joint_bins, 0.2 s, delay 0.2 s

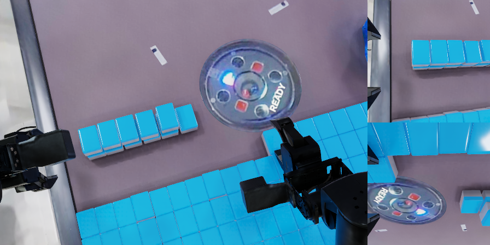R joints -14 -45 75 -116 32 65 5, 372 -187 67, 73 2 -68, 68 3 73, 66. L joints -31 60 -61 -104 -3 29 -45, 428 259 110, 23 -29 -93, -97 -1 -24, 66. Camera 158 64 925, 32 -8 -94, -25 -97 0

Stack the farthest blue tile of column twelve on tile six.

130 129 125 132 125 123 126 159 128 128 128 128 128 128 128 158
